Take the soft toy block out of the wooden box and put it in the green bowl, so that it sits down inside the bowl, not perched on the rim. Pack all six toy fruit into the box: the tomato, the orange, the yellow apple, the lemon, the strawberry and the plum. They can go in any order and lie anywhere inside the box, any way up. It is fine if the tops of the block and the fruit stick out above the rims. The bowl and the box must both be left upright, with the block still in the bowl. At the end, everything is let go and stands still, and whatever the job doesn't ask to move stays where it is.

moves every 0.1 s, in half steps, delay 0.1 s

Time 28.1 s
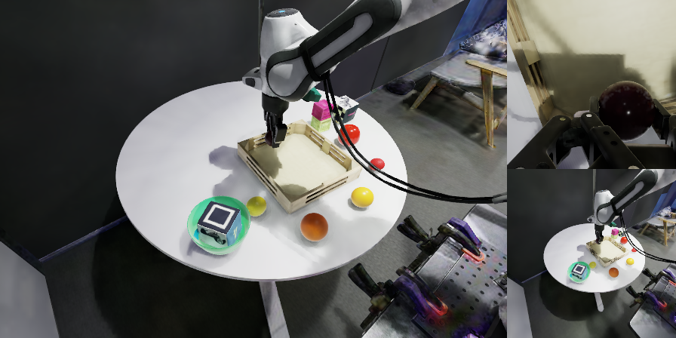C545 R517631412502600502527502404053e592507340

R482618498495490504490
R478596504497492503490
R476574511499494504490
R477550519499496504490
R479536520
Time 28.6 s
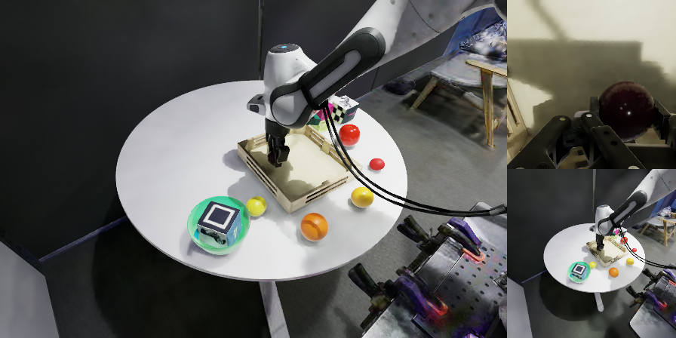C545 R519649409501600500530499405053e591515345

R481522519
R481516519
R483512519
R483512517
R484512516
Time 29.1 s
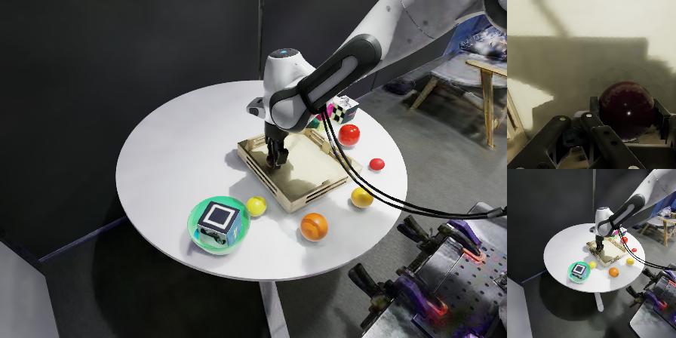C545 R518651410501600500530500405053e590518346

R484512516
R486512514500496500520
R489508510500496500520
R494504506500498500520
R499500503499500498513
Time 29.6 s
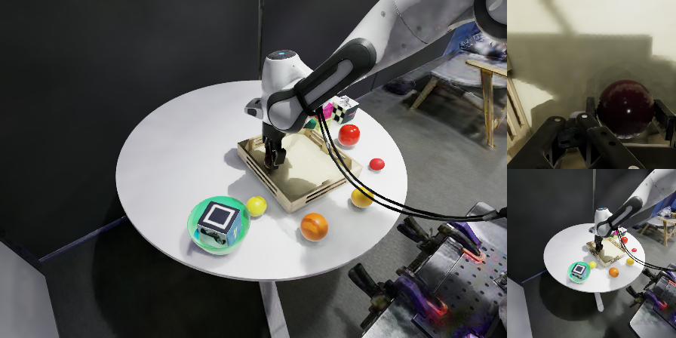C545 R516653412500600500532500405064e590520347

R504496499
R505496496
R506496494
R506496494
R505496496
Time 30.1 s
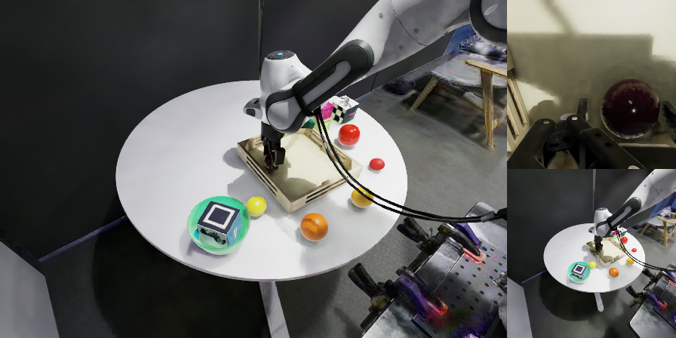C545 R516653412500600500532500405072e589521347

R503496497
R503494497
R501494497
R502494499
R502496499
R501496497
hold
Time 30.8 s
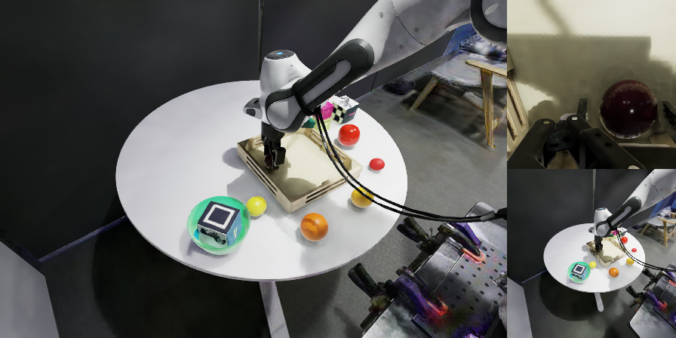C545 R516653412500600500532500405072e589521347

hold
hold
hold
hold
hold
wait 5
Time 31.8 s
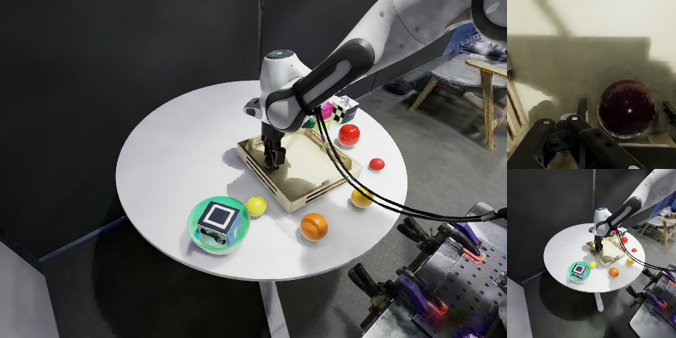C545 R516652411501600500532500405072e589520346

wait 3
R499488503
R499476503
R497442492
R496412482
R488398441
R478394402
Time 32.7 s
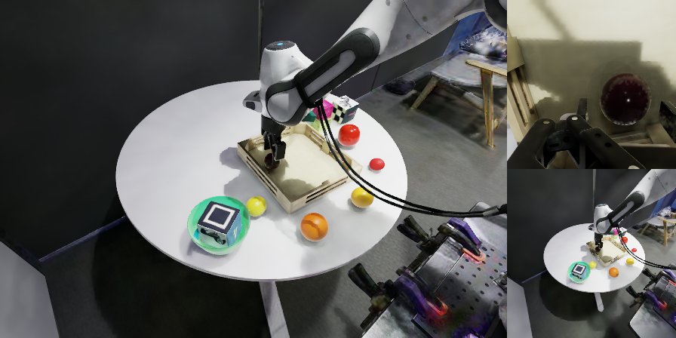C545 R515645412500600501532501405072e590516344

R472420359496500501513
R469446335496500499513
R468478325497500499511
R465498328
R467516353
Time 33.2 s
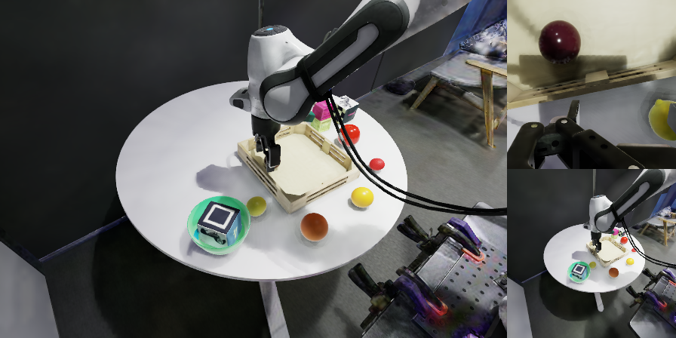C545 R509633387502600500532499405086e590502333

R469526375
R478530419500500506500
R483530451502500506500
R488520483502500506500
R487510500503498508500
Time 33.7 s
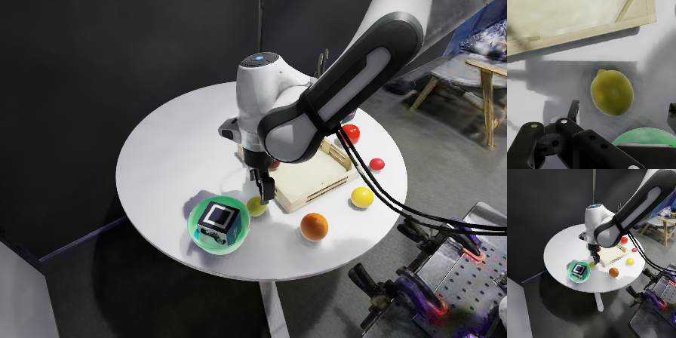C545 R505638365503600498531498405086e587498327

R486504509505498507500
R484502510504498505500
R484502510504498505500
R484502508502498506500
R486502507
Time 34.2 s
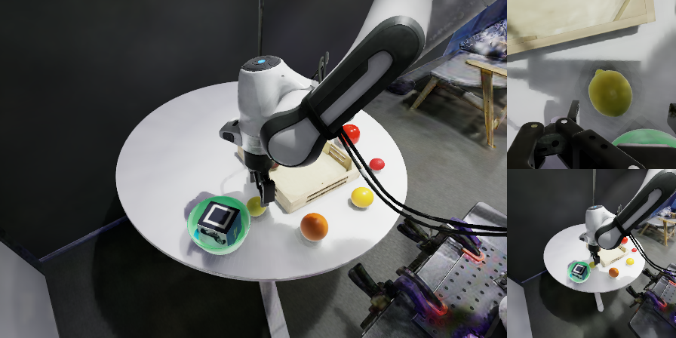C545 R505638365502600499531499405086e587498327

R491504503
R494504502
R496506501
R496506501
R496504501
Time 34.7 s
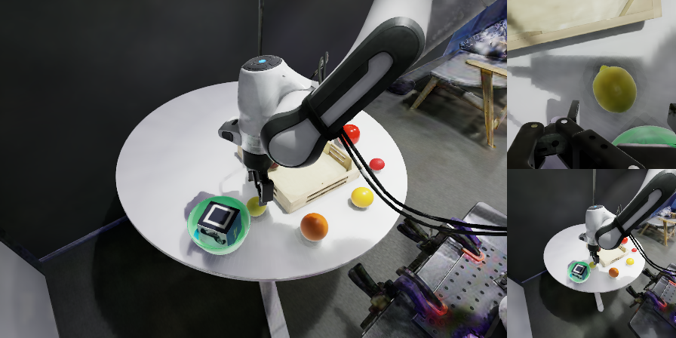C545 R504638365500600500532500405086e587499327

R496502501
R496500501
R496498501
R496498501
hold
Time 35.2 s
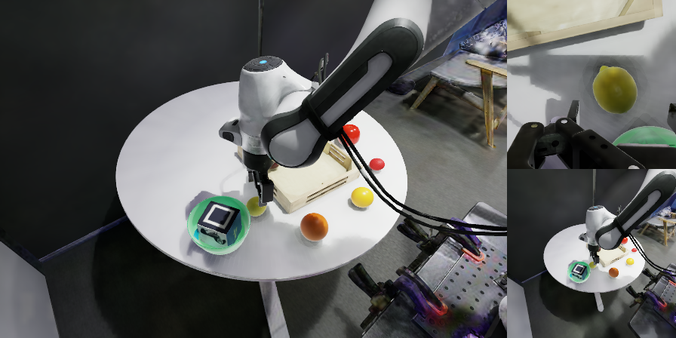C545 R504639366500600500532500405086e587499327

hold
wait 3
R498514501
R495528504
R494558502
R494584502
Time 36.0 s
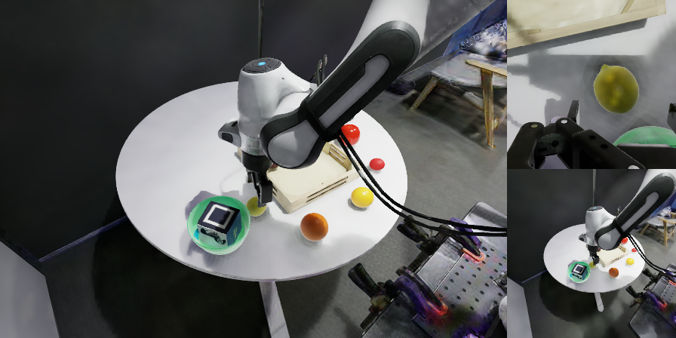C545 R503640366500600499532499405086e586501328

R498588501
R503580501
R499552503
R495524504
R493504505506502500500
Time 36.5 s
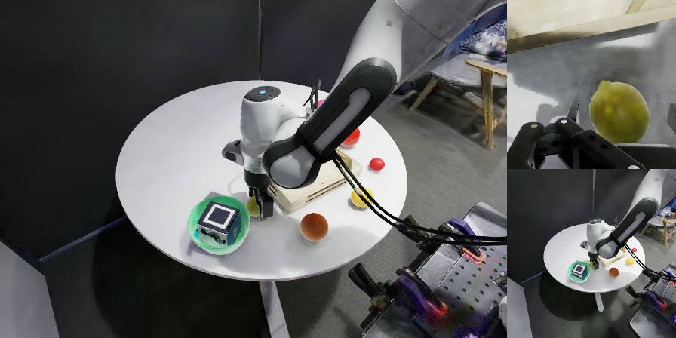C545 R505654365500600497533497406086e583508332

R493496505506502500500
R495496504506502500500
hold
hold
R504496501
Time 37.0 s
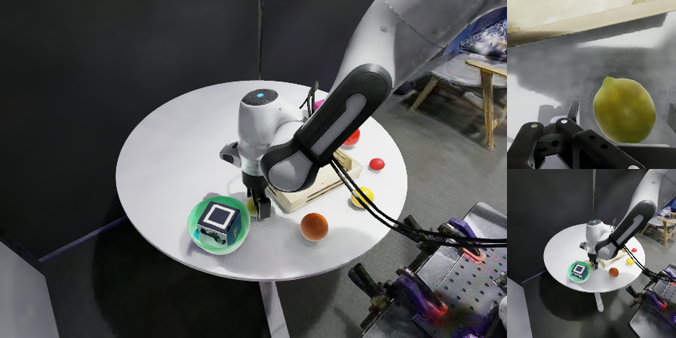C545 R503655365500600500532500405086e581509332

R505494502
R504494501
R506496498
R505498496
R507500495
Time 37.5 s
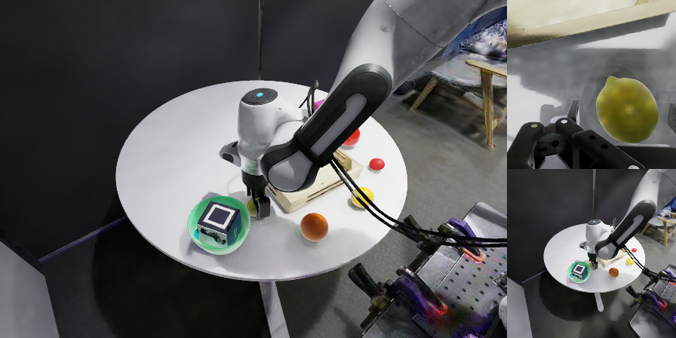C545 R503654366500600501532501405086e581509331

R507500495
R505500496
R503500497
hold
hold
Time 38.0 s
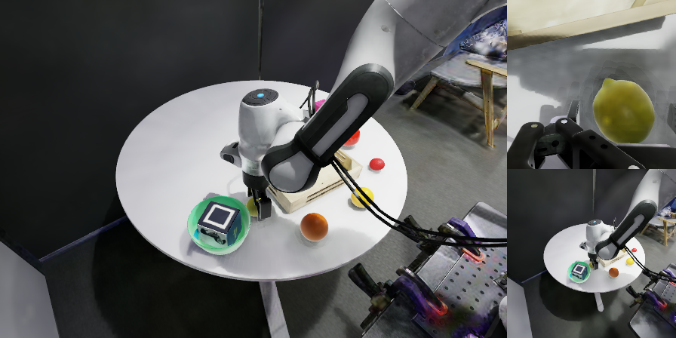C545 R504654365500600500532500405086e581508331

hold
hold
R498500501500500500460
R498498501500500500460
R498498501500500500460
R498498501500500500460
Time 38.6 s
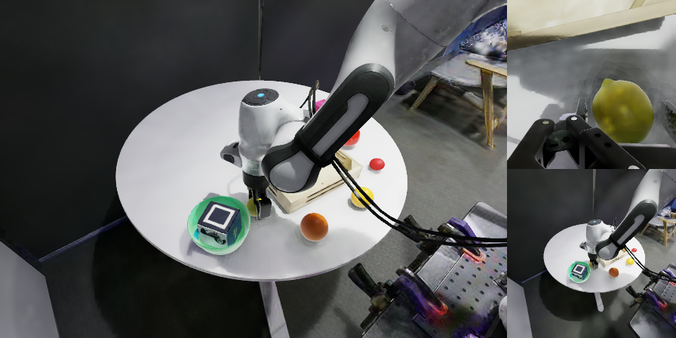C545 R504654365500600500532500405068e581508331

R500500500500500500460
R500500500500500500460
R502488499499500498460
R503474501499500498460
R515436512497500499460
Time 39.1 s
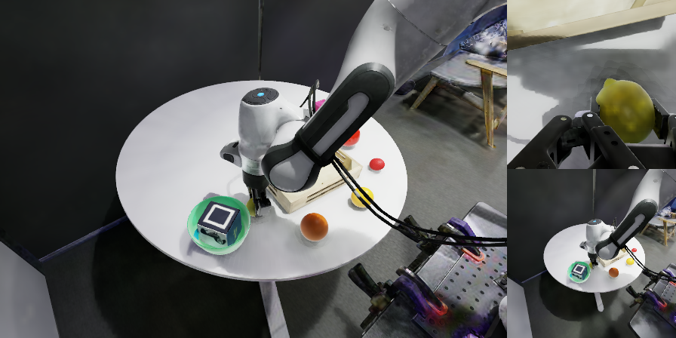C545 R504653366500600501532501405051e582507331

R529400522
R561378546
R587368567
R614398583
R627432591495498498490
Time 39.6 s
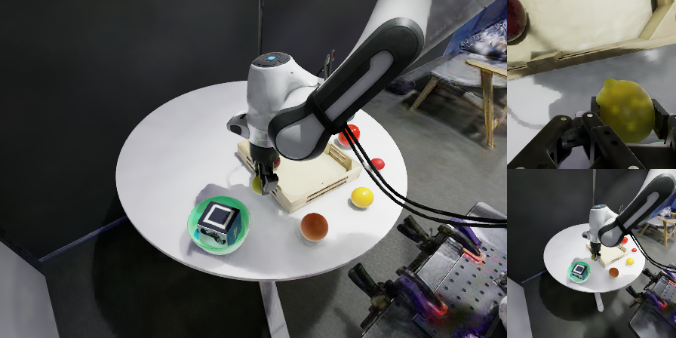C545 R510637375499600502531502405051e590499330

R616502578493496498490
R596558562493496498490
R556596533492496501490
R521614516494496502490
R498604505497496503490
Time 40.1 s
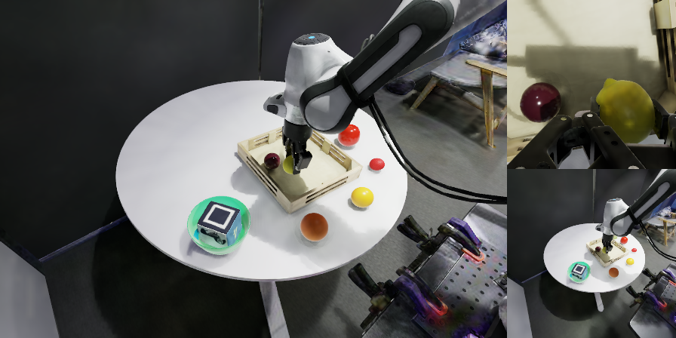C545 R530638390502600501530501405051e599496333

R487586505
R482560510
R480542516
R481526517
R481518517
